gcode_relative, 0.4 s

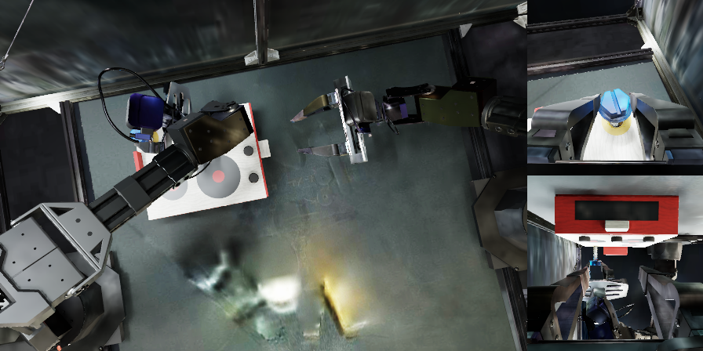R 239 -37 118, -1 93 -36, -100 -1 -1, 50. L 295 252 124, 16 85 -51, 98 -18 0, 30. Camera 131 54 767, 7 -2 -100, -19 -98 0

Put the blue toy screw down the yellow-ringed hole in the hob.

T2 G91 G1 X0.1 Y0.0 Z-9.8 A0.0 B0.0 C0.0 S0.0
